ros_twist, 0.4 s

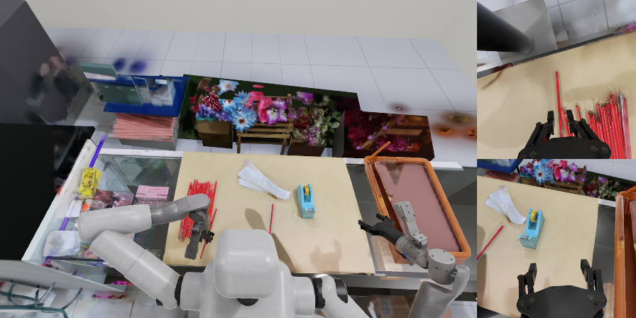R 250 -454 254, 75 27 -60, 33 -94 0, 72. L 218 182 50, -17 4 -98, 22 98 0, 20. Camera -90 37 1126, 57 0 -82, 2 -100 1

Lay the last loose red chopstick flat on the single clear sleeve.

right_twist: {linear: {x: 0.000, y: 0.000, z: 0.000}, angular: {x: 0.00, y: 0.00, z: 0.00}}
right_gripper: {position: 0.072}
left_twist: {linear: {x: -0.005, y: -0.001, z: -0.028}, angular: {x: 0.00, y: 0.00, z: 0.00}}
left_gripper: {position: 0.021}
